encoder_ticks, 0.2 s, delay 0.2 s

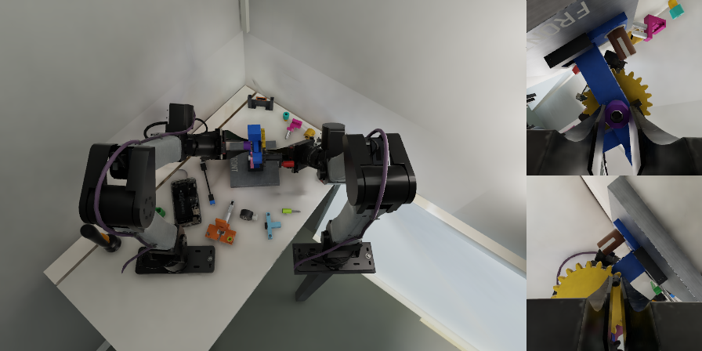R joints 1 91 21 32 -45 90, 294 -56 64, 54 71 -45, -63 -1 -78, 8. L joints -5 86 36 -6 44 -97, 291 33 100, 34 -74 -58, 86 0 50, 24. Camera -192 -8 837, 47 -2 -88, -2 -100 1
2059,3087,2284,2410,1539,3073,8,1985,3022,2461,1985,2552,944,24

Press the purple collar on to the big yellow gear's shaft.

2078,3084,2292,2390,1536,3069,0,1957,3028,2464,1999,2568,920,10
